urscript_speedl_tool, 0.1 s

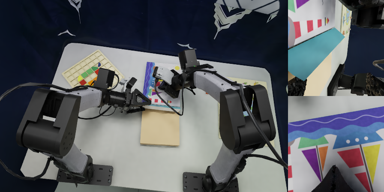R 83 745 373, -56 81 18, 31 0 95, 0. L 13 702 275, 94 33 -8, 33 -94 -1, 71. Camera 793, 1 91 41, 100 -1 0

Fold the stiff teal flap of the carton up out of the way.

speedl(in_tool([0.000, 0.000, 0.000, 0.00, 0.00, 0.00]), a=5) # right
rq_move(255) # right
speedl(in_tool([-0.005, 0.018, 0.001, -0.03, -0.05, 0.02]), a=5) # left
rq_move(65) # left
